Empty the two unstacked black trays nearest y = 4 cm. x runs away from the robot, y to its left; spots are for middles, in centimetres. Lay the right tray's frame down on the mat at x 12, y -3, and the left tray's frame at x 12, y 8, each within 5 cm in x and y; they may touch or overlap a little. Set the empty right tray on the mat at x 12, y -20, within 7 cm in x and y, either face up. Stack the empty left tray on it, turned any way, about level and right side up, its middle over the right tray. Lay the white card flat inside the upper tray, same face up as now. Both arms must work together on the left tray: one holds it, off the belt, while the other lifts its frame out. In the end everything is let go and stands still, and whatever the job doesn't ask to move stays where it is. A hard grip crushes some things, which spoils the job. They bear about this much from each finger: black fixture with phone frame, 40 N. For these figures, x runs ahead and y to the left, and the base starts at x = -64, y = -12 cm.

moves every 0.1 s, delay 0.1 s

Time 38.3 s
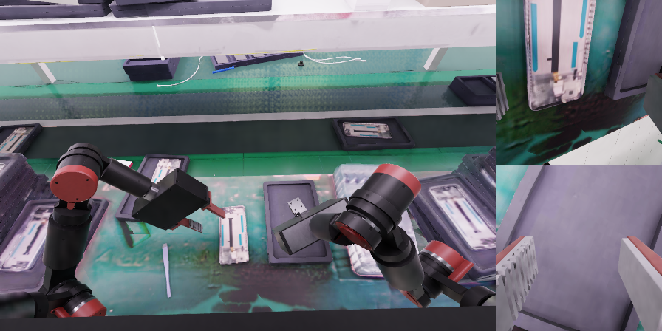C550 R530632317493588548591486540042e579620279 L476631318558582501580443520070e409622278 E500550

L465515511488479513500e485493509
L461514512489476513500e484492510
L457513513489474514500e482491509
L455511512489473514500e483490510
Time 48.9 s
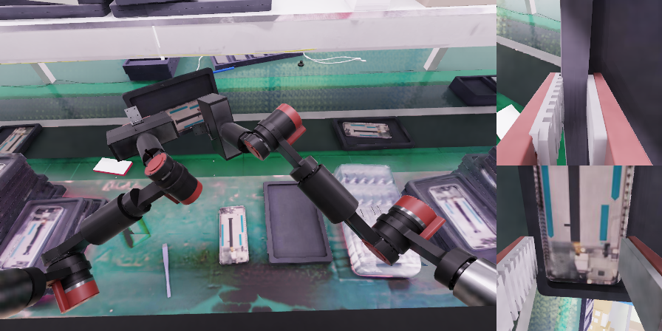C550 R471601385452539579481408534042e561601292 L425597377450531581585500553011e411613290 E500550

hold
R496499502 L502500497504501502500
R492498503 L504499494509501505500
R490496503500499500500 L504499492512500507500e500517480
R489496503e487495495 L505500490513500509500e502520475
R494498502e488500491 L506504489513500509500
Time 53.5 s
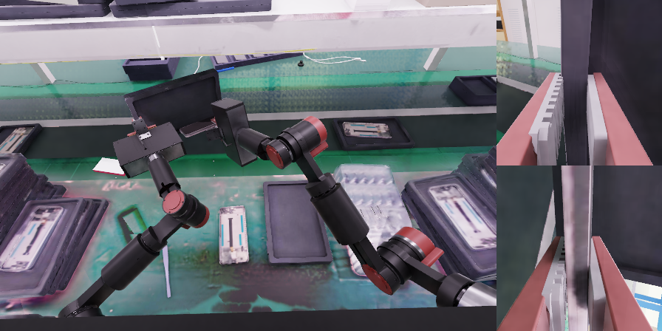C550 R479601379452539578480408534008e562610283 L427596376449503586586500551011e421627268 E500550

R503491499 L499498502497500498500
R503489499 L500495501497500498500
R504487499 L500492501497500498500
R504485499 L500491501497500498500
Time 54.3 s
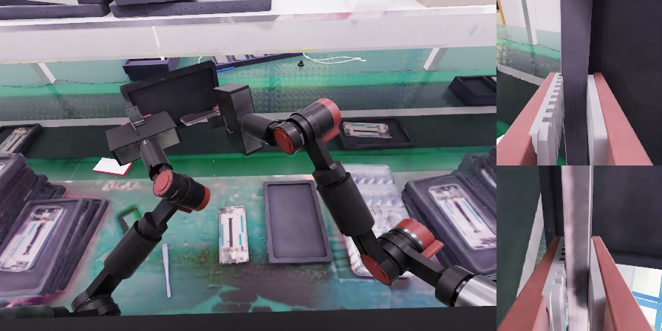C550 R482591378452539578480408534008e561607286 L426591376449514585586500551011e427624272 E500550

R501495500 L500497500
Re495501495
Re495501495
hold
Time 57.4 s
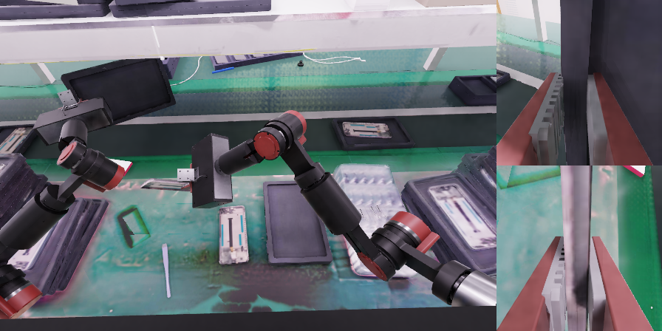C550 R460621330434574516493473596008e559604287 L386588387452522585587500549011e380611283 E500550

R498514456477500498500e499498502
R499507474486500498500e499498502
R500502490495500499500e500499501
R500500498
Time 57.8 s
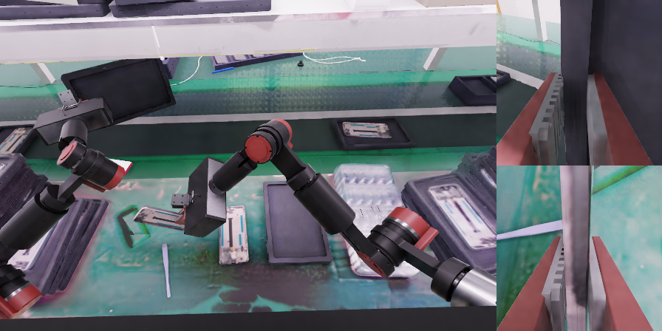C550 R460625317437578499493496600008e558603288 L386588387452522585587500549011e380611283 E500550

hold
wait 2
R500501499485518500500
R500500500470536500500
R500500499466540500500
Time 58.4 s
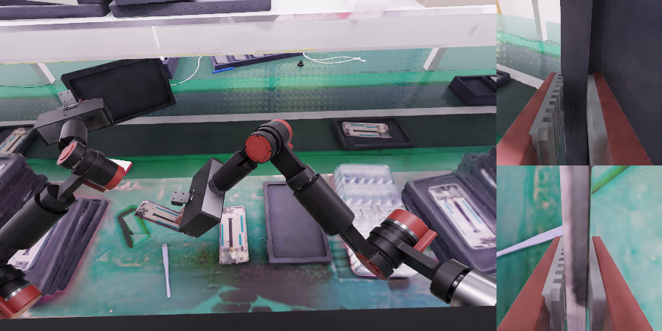C550 R460625317436577499520519596008e556604285 L386588387452522585587500549011e380611283 E500550

R500500499466540500500
R499500499466540500500
R499500499466540500500
R499500499466540500500
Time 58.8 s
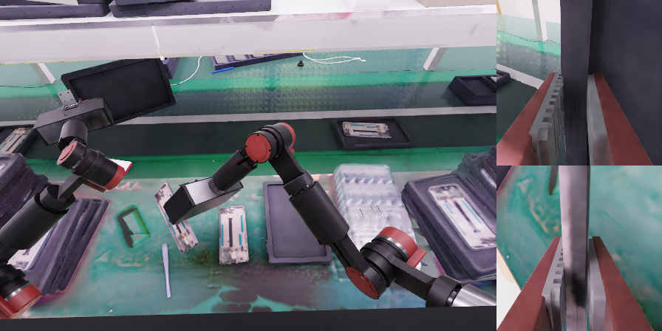C550 R459625316436577498564554554008e552604280 L386588387452522585587500549011e380611283 E500550

R499500499466540500500
R500505499482522500500
R500510498496504500500e507506502
R500513500e511506506
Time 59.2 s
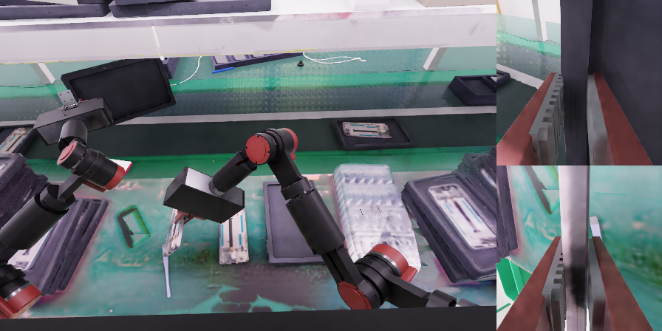C550 R459626316436577498577564501008e548605274 L386588387452522585587500549011e380611283 E500550

R500512501
R500512500
R500512500
R500512500
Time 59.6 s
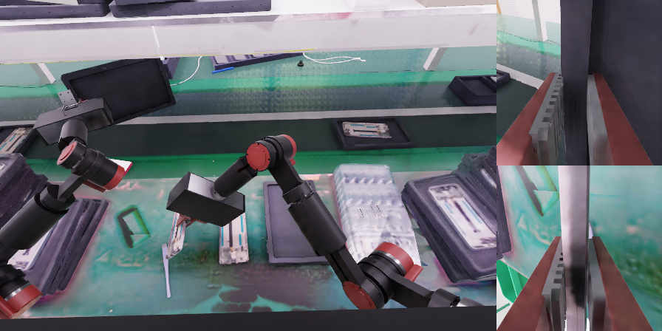C550 R459631316436577498577564501008e551607275 L386588387452522585587500549011e380611283 E500550

R500513500e508506502
R500513500e509506503
R501512500
R500512500
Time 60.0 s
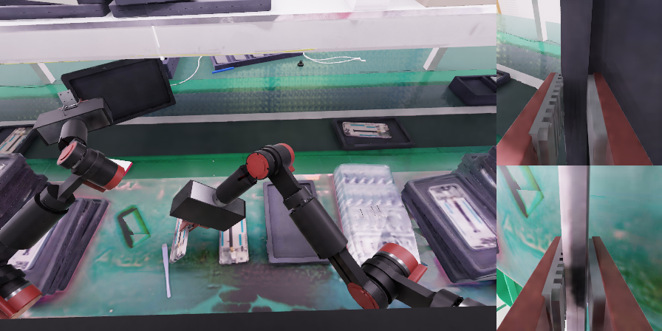C550 R459637316437577498577563501008e553609275 L386588387452522585587500549011e380611283 E500550

R500512500
R500511500
R500512500
R500510500500500500518
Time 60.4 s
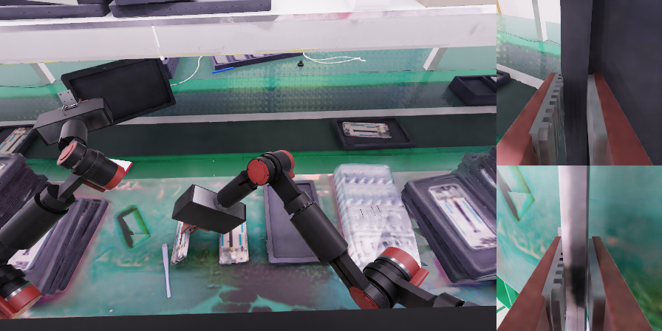C550 R459641316436577498577564501008e554611274 L386588387452522585587500549011e380611283 E500550

R500507500500500500518
R502506500500500500540e507503503
R503506500500500500531e508504503
R506505500500500500536
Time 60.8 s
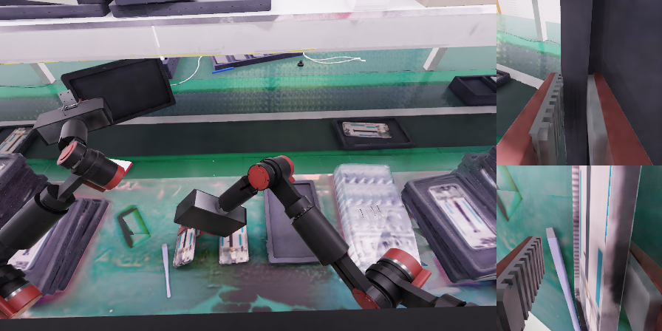C550 R460645316436577498577564501046e556612274 L386588387452522585587500549011e380611283 E500550

R508504500500500500524
R509503500500500500512
R510501500
R511498500
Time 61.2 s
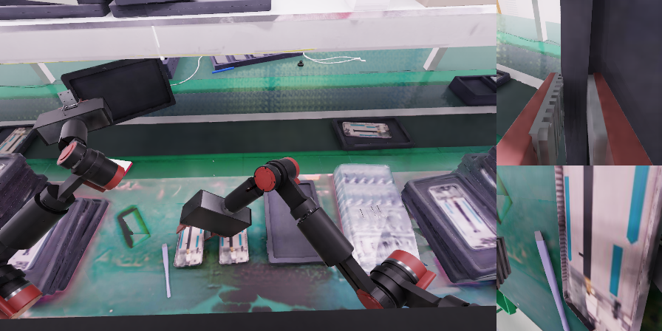C550 R463645317436577499577564500070e558614274 L386588387452522585587500549011e380611283 E500550

R511496500
R508492500
R506489500
R505488500
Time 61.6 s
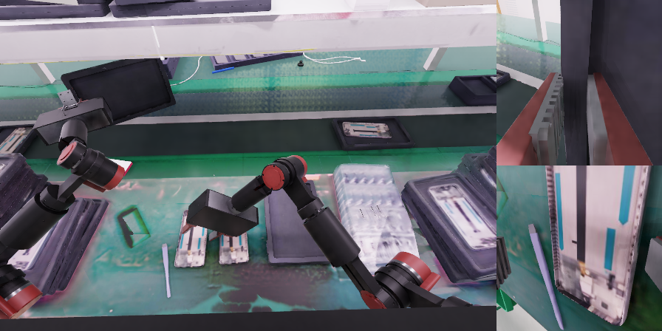C550 R467643316436577498577564501070e560615274 L386588387452522585587500549011e380611283 E500550

R502493500
R501493500 L500498500
R501490500 L500496500
R501490500 L500496500
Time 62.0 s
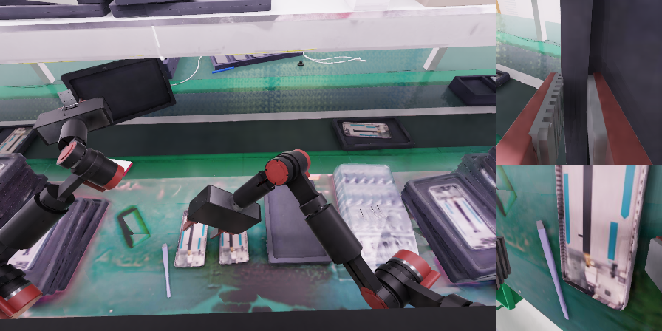C550 R468639316437577498577563501070e560614275 L387588387452522585587500549011e380611283 E500550

R501492500 L500497500
R500492500 L500497500
R500493500 L500497500
R500490500 L500492500
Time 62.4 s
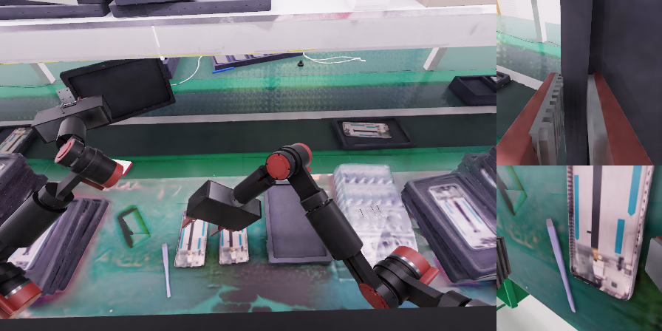C550 R468636316436577498577564501070e559613276 L387587387452522585587500549011e380610284 E500550

R500487500 L500488500
R500486500 L500486501
R500486500 L500486501
R500490500 L500489500
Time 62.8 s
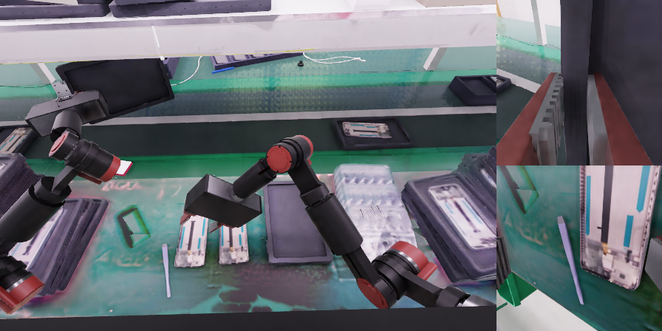C550 R468630316437577498577564501070e558611278 L387581387452522585587500549011e381608286 E500550

R500496500 L500496500
hold
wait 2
R507499504e504501502
R526496516499503501500e516504508
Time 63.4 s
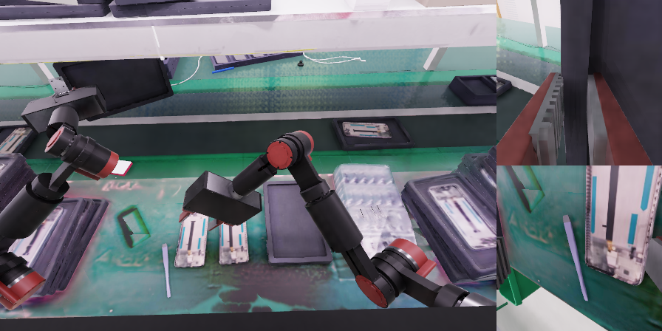C550 R468629316436577498577564501070e559611279 L387580387452521585587500549011e381608287 E500550

R551490530498506503500e532508515
R574484538498508504500e547509520
R595478540500509503500e559508521
R608473536504509502500e567505519
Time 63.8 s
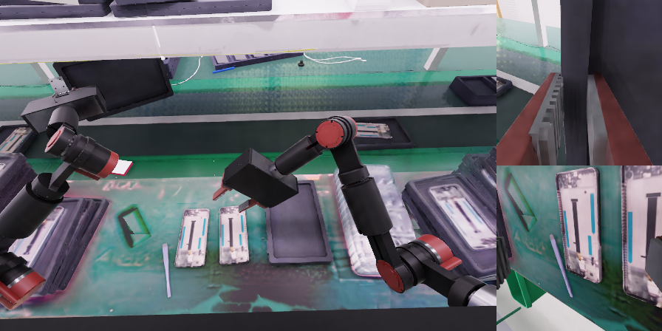C550 R498622331433574504573567492070e577613286 L387580387452522585587500549011e381608287 E500550

R613469526506508501500e572501515
R612468514508507498500e572496510
R603470503510506496500e567493504
R585477496509506495500e557492498
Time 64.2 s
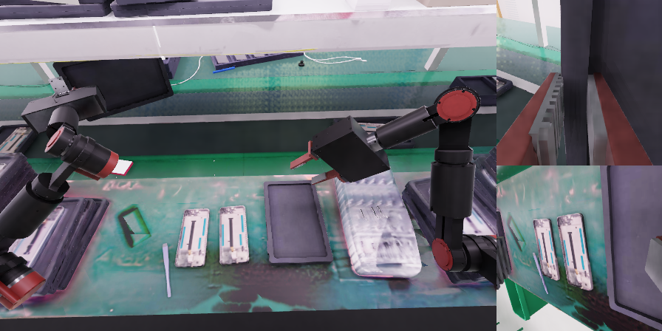C550 R539610339434573517573568491070e602613291 L387580387452522585587500549011e381608287 E500550

R564483492507504495500e544492497
R538490494504502496500e526494498
R514496497e509498499
R503500499
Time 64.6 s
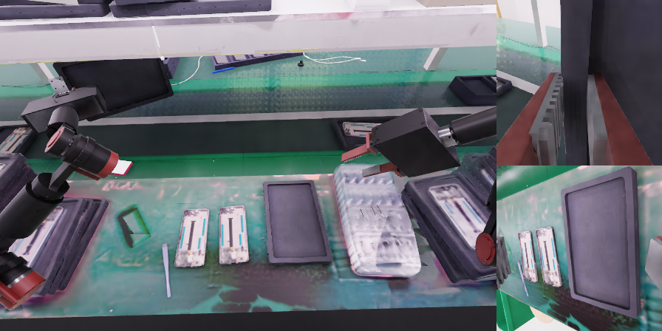C550 R562603337439575527576564493070e618610290 L387580387452522585587500549011e381608287 E500550

hold
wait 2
L504505501499501499500e501500500
L514517504495502497500e507501503
L527534507490503493500e516501508
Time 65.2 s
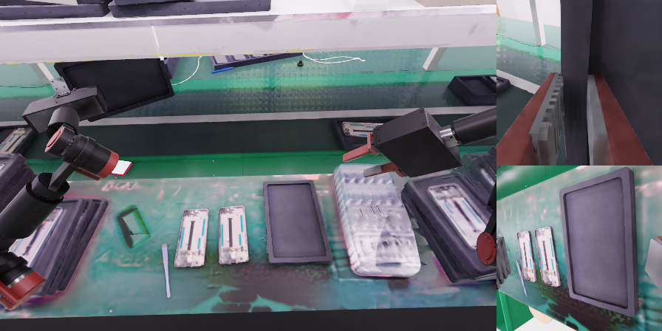C550 R562603337439575527576564493070e618610291 L388582387453524585588499548011e382608288 E500550

L543548508485505489500e524500511
L558558505481507488500e531499513
L572562499478508487500e537497515
L582562489475509487500e542494516
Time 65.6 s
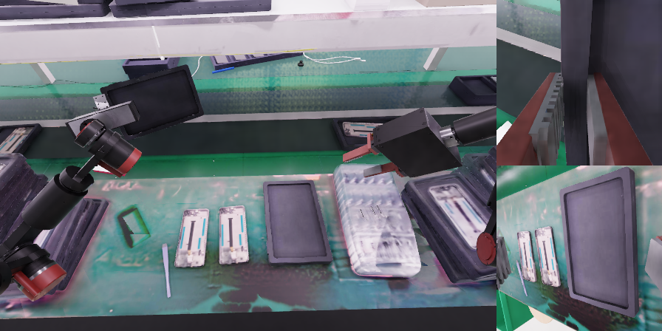C550 R562603337439575527576564493070e618610291 L408604390466550579591496542011e393607292 E500550

L593559477473510487500e546491516
L598552465472511489500e548488514
L596542454472512491500e548486512
L590531444472512493500e547483509
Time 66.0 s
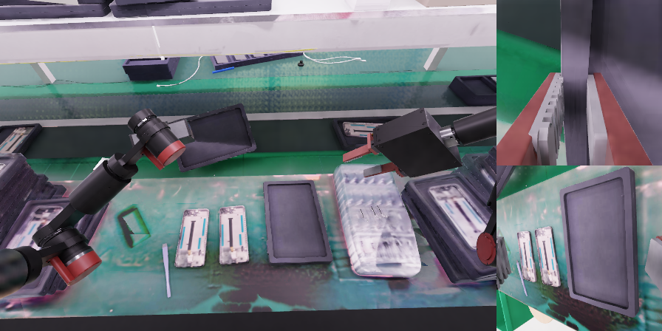C550 R562603337439575527576564493070e618610291 L447628379488583555595494530011e412603298 E500550

L584521437473513496500e546481507
L572511436476512498500e542481504
L559504438479511499500e538481502
L548499442482511500500e533483500
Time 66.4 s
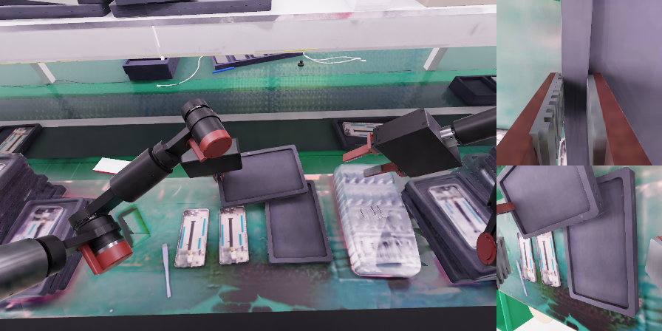C550 R562603337439575527576564493070e618610291 L484637349501599516599497512011e432595302 E500550

L536496451485509502500e527484499
L524495464489506502500e521487499
L513496480494504501500e511493499
L505499493e503498499
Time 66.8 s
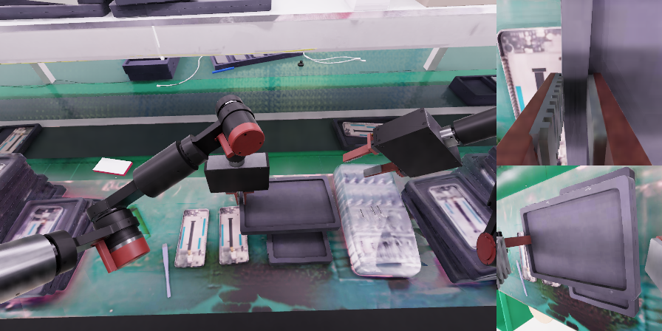C550 R562603337439575527576564493070e618610291 L496635334501600499600499502011e441590301 E500550

L501500498
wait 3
L500504500
L500508500
L500511500
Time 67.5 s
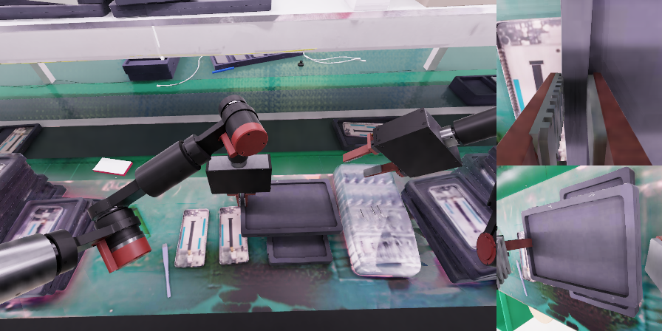C550 R562603337439575527576564493070e618610291 L496636334500600499600500502011e442590301 E500550

L500511500
L500511500e502510493
L500510500e503510492
L500510499
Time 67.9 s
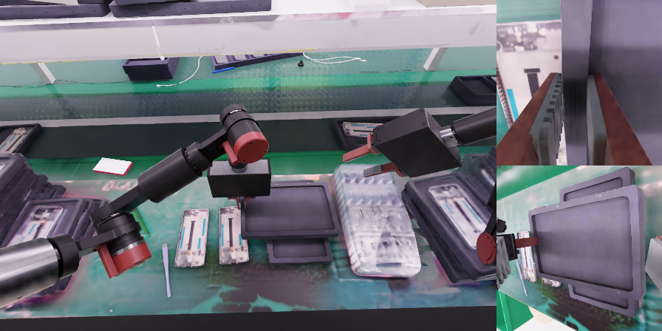C550 R562603337439575527576564493070e618610291 L495641334499600500600501502011e442592300 E500550

L500510500
L500507500500500500516
L500502500500500500516
L500500500500500500509
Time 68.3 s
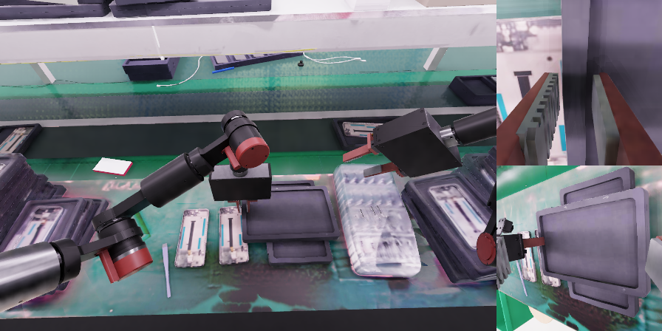C550 R562603337439575527576564493070e618610291 L496643334500600499600500502026e442594298 E500550

Le504504495
L500493500e505502496
L501488499
L500486500500500500540
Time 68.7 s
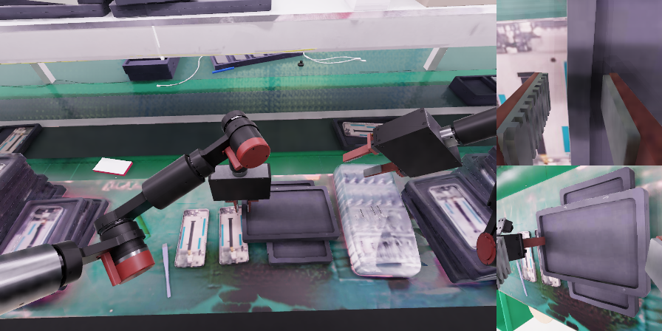C550 R562603337439575527576564493070e618610291 L496643334499600499600501502026e443594298 E500550

L500485500501500499540
L500486500501500500534
L499489501500500500522
L500488501500500500510
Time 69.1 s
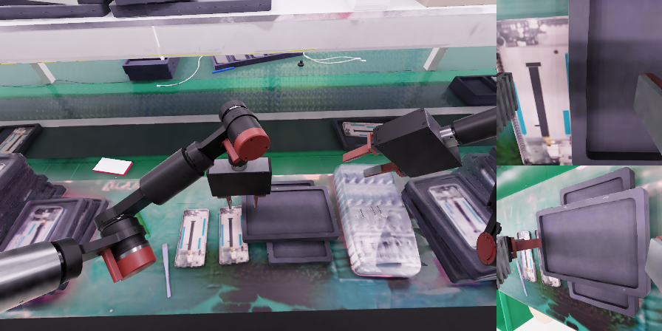C550 R562603337439575527576564493070e618610291 L496637334500600500600500502065e444592299 E500550

L500487500
L500486500
L500486501
L500490501
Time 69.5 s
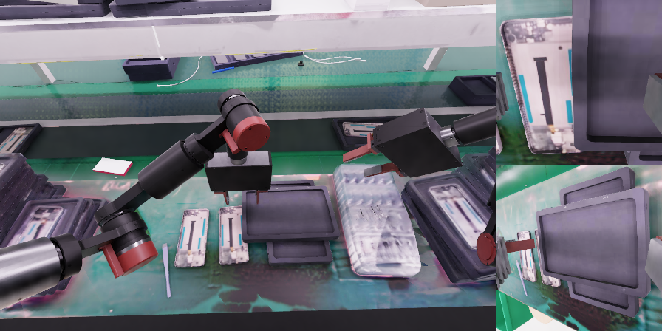C550 R562603337439575527576564493070e618610291 L496631334500600500600500502070e445590300 E500550

L500496500
hold
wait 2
L491505509500496501500e495501502
L465517532501484504500e479502509
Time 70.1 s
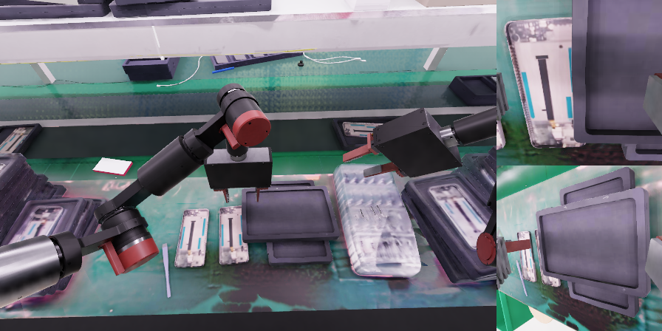C550 R562603337439575527576564493070e618610290 L495630334500600499600500503070e442589301 E500550

L428529559504469508500e459501517
L390534578507458511500e442499521
L358529584510451512500e430493520
L409514548507470507500e457495511
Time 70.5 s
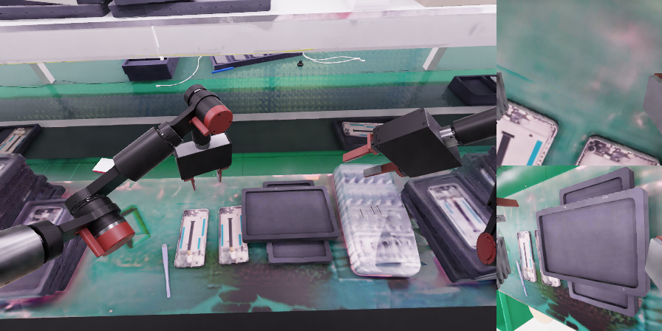C550 R562603337439575527576564493070e618610291 L460642359487599503585510551070e427588306 E500550

L400505541508470507500e456491507
L355502550513457509500e439484507
L397498530509472507500e458489504
L412493516507478506500e465489500
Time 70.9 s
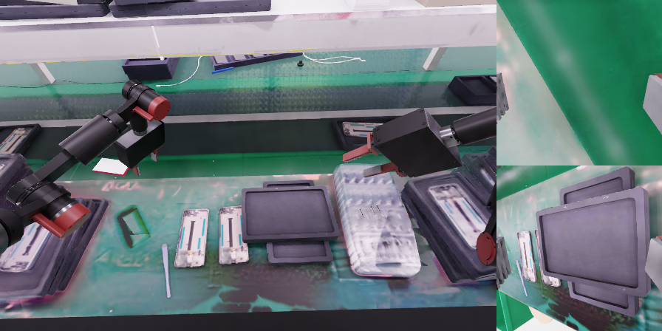C550 R562603337439575527576564494070e618610291 L407644378471596506543507590070e402583310 E500550

L396490516509473506500e460485499
L416489509507479505500e468488498
L470495502503492502500e489496499
L495499500
